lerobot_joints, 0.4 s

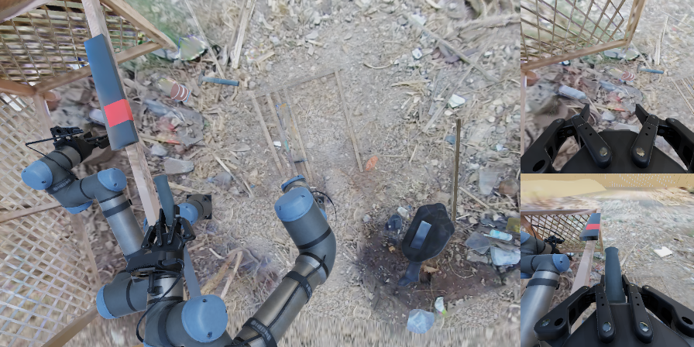R joints 31 -91 -38 -161 38 114, 145 117 718, 79 22 -58, 27 -96 0, 35. L joints 108 -113 106 -110 -98 16, 376 530 431, 48 1 -88, 0 -100 -1, 88. Camera 301 -201 1341, -8 12 -99, 0 -99 -12
{"right_j1.pos": 30.7, "right_j2.pos": -90.5, "right_j3.pos": -38.0, "right_j4.pos": -161.2, "right_j5.pos": 38.0, "right_j6.pos": 114.0, "right_grip.pos": 40, "left_j1.pos": 108.5, "left_j2.pos": -113.5, "left_j3.pos": 105.6, "left_j4.pos": -109.8, "left_j5.pos": -98.1, "left_j6.pos": 15.7, "left_grip.pos": 100}

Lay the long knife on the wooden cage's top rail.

{"right_j1.pos": 28.9, "right_j2.pos": -95.5, "right_j3.pos": -34.1, "right_j4.pos": -158.0, "right_j5.pos": 37.4, "right_j6.pos": 111.3, "right_grip.pos": 0, "left_j1.pos": 108.5, "left_j2.pos": -113.5, "left_j3.pos": 105.6, "left_j4.pos": -109.8, "left_j5.pos": -98.1, "left_j6.pos": 15.7, "left_grip.pos": 100}
